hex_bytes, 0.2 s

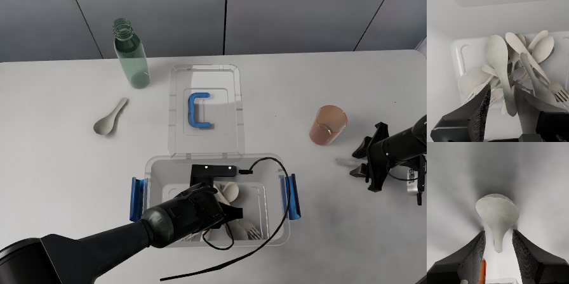R 350 819 300, -29 96 7, -28 -1 -96, 41. L -27 773 166, -3 99 15, 100 2 3, 33. Camera 834, 0 92 40, 100 0 0

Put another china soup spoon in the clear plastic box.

7F88047F28008008008D084C7F269B7F8808805A58
